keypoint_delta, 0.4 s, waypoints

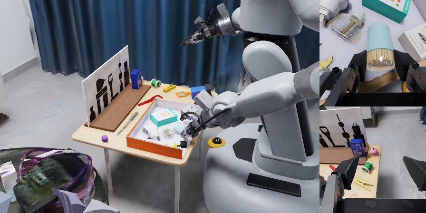R 100 545 1476, -87 46 18, 26 10 96, 73. L 90 732 1040, -39 70 60, 63 -27 73, 40. Camera 756, -1 51 86, 100 1 0

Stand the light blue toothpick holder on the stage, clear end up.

R500500500499500496501500505 L495464503493505491513504503
